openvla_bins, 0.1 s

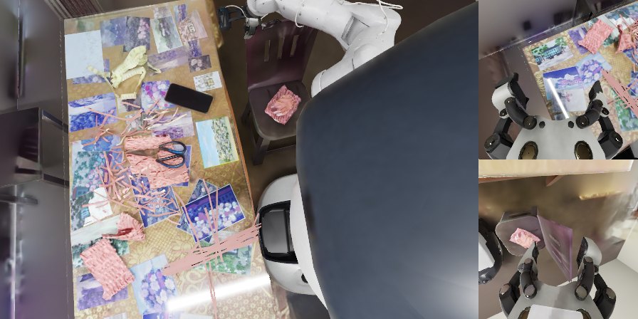R 23 -505 969, -24 -7 97, -11 -99 -10, 78. L -213 533 569, -79 -1 61, 23 -93 29, 121. Camera 891, 0 -28 -96

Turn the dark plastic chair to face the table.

136 122 137 131 129 130 154 128 128 128 128 128 128 255
